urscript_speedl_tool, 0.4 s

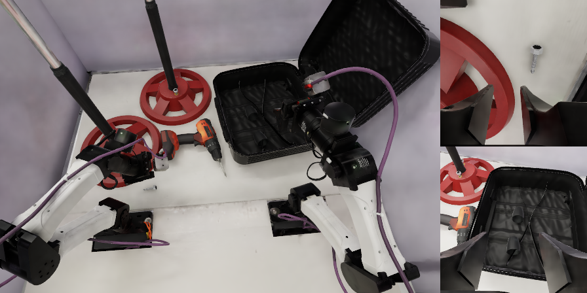R 180 539 425, -34 20 92, 94 0 35, 67. L -295 787 331, 28 93 24, 22 18 -96, 36. Camera 870, -2 87 49, 100 2 0

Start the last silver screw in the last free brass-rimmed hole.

speedl(in_tool([0.000, 0.000, 0.000, 0.00, 0.00, 0.00]), a=5) # right
rq_move(72) # right
speedl(in_tool([0.077, 0.068, 0.051, -0.40, -0.59, 0.35]), a=5) # left
rq_move(157) # left
